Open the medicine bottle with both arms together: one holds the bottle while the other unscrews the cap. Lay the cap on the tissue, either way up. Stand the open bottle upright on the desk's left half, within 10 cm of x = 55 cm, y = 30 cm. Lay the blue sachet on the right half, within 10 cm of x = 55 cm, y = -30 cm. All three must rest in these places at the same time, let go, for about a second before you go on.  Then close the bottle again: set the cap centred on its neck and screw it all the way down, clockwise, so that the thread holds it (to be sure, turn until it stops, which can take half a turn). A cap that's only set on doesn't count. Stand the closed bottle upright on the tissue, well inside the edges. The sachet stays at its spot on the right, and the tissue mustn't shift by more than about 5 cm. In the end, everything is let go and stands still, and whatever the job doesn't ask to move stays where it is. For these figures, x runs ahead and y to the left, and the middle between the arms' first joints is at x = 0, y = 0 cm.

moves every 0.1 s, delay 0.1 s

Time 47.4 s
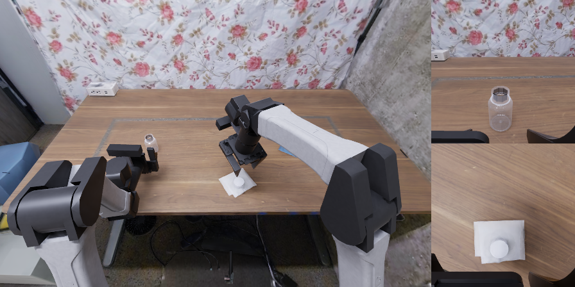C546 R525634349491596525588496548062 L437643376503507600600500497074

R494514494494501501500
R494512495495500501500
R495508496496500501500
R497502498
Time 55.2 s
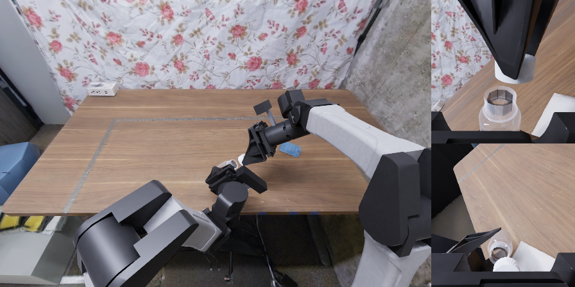C546 R524622349420559509541543580032 L504636351505514599573567487042

R489489502506498503490 L498499501
R490491501505499503490
R493490500504499503490
R495488500504500502490
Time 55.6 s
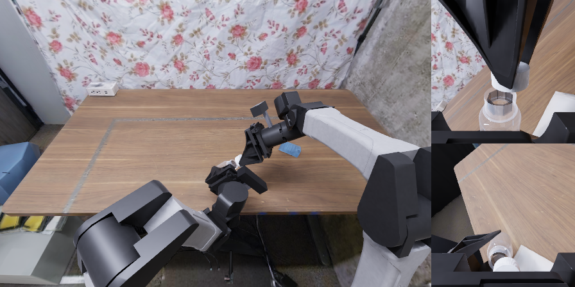C546 R521624350419558509540541582032 L503636351504514599572569488042

R496485501504500502490
R497485501504500502490
R497486500503500502490
R498486500503500502490
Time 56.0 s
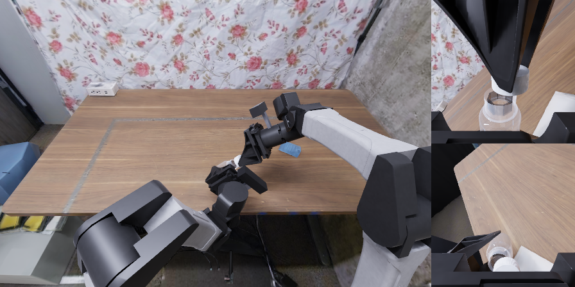C546 R521624350419558510540541582032 L503636351504514599571569488042

R498486500503500502490
R498487499503499502490
R498489500503499502490
R498493500
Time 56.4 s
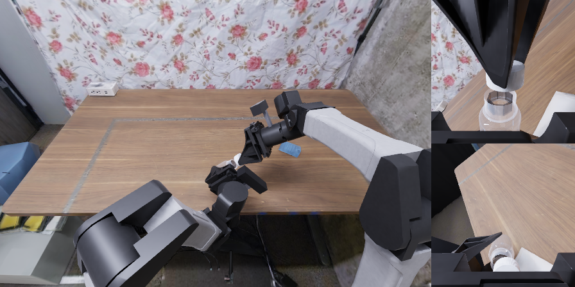C546 R520622350419557511539540583032 L503636352504514599571569488042

R499498501
hold
hold
hold
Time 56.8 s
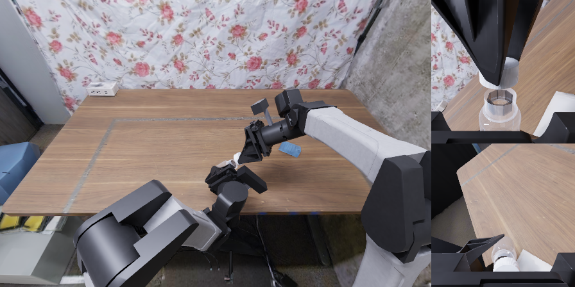C546 R520620350418556511538540583032 L503636352504514599571569488042

R499502499
R499504497
R498506494
R499507493
R498507494
R497507497
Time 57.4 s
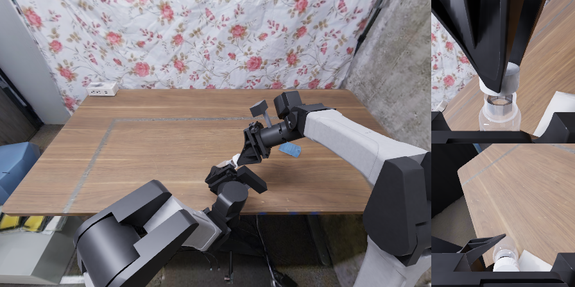C546 R519621349418556511538539584032 L503636352504514599571569488042

R498506498
R499505498
R501504498
R502504498
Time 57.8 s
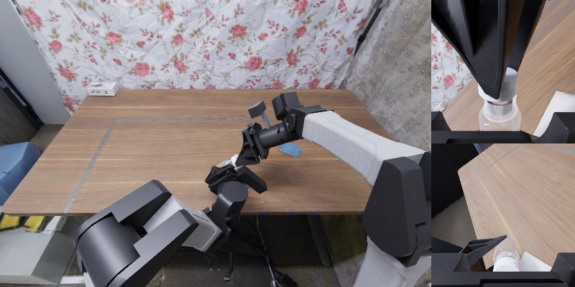C546 R518622349417555511537539584032 L503636352504514599571569488042

R500506498
R498508498
R496508499
R495508499
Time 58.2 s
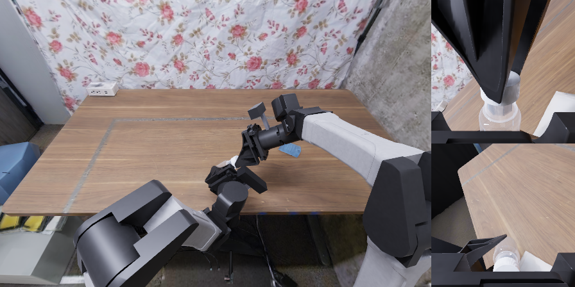C546 R518623348417555511537540584032 L503636352504514599571569488042

R495508501
R495509500
R494510499
R493510499
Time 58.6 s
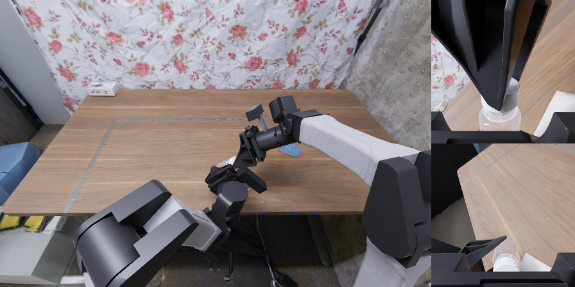C546 R516624348417555511537539584032 L503636352504514599571569488042

R494510499
R494511499
R493511499
R493511499
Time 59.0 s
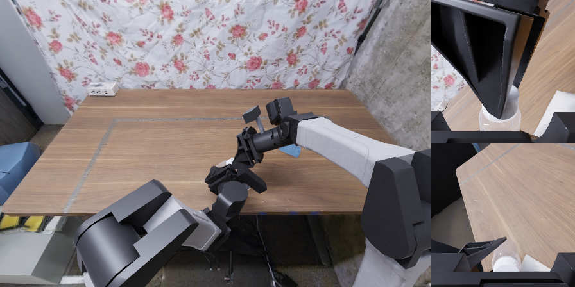C546 R515626348417555512538538584032 L503636352503514599571569488042

R492513498 L502500499
R491515498498500498490 L503500499
R492516497497500498490 L503499500
R491518497497500498490 L504499500
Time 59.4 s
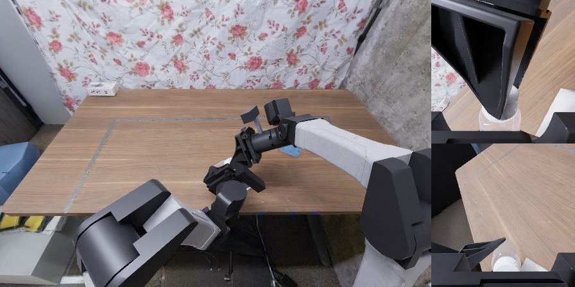C546 R513626349417555513538538584032 L501637352501514599571570489042

R490519497497500498490 L505498500
R489520496497499498490 L505498500501503498490
R490518496497499498490 L506496500501503498490
R491517496497498498490 L507495499501503498490
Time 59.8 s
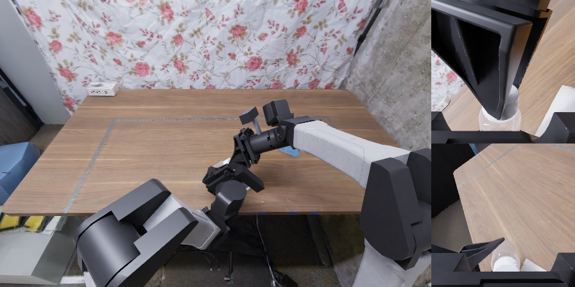C546 R513627349417555514539538584032 L500637352500515599570570489042

R500500500500500500490 L507496499501503498490
L507496499501503498490
L507496499501503498490
L507496499501503498490
R500505497498499499490 L507496499501503498490
R500509496497498498490 L506496499501503498490
R500512495496498498490 L506496499501503498490
R500511495492501498490 L505496499501502498490
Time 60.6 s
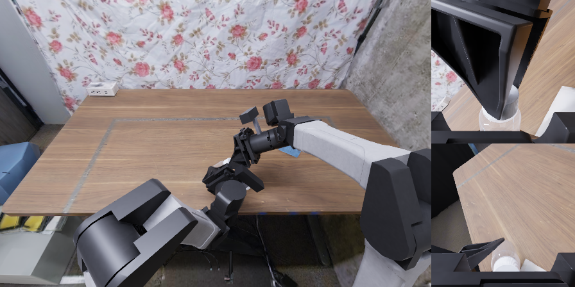C546 R513627349418555514540538584032 L501637352500515599571570489042

R499511495489505498490 L505496499
R499511495485509498490 L505496499
R499511495482512498490 L504496499
R499510495479515498490 L504496499
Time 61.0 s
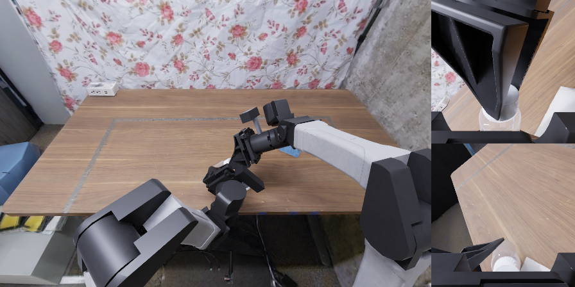C546 R513627349418556515544542579032 L501637352501515599571570489042

R498510496478517498490 L503496500
R499509496476519499490 L502496500
R501507497475520499490 L501496500
R502506497475521498490 L501496500
